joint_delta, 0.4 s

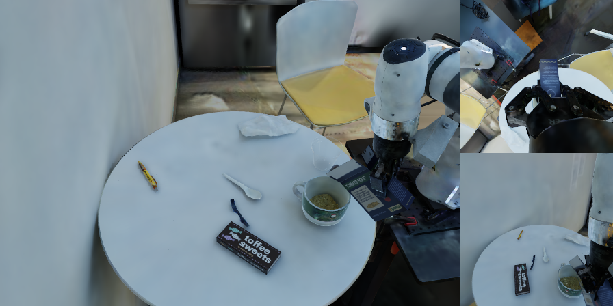R joints 2 -20 21 -129 15 105 65, 374 219 199, -15 8 -98, 75 66 -6, 44. Camera 847 787 922, -14 -71 -69, -98 18 1

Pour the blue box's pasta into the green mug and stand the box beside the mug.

R521472488443558533450459
